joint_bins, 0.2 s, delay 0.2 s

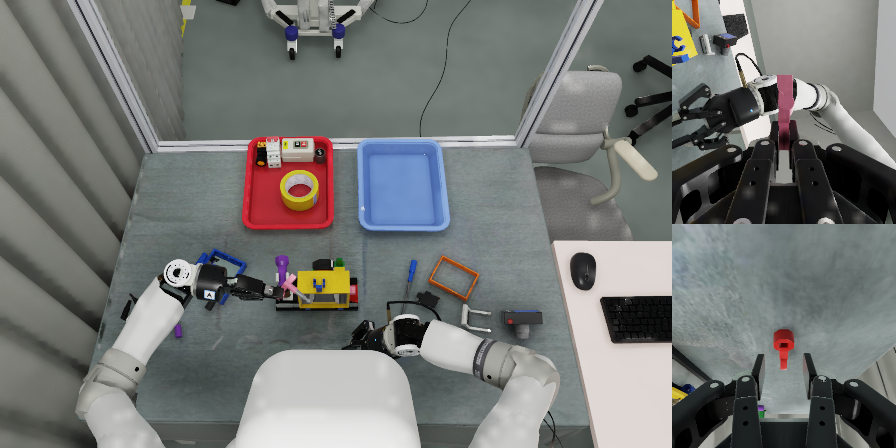R joints -51 -29 90 -83 -133 28 -21, 324 -51 48, -1 60 -80, -100 -1 0, 38. L joints -42 35 -48 -70 47 -15 -75, 396 99 275, -12 -99 -8, -16 -6 99, 10. Camera -14 -23 1292, 49 0 -87, 1 -100 0

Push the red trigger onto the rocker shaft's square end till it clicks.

130 132 129 134 130 127 130 108 128 128 128 128 128 128 128 0
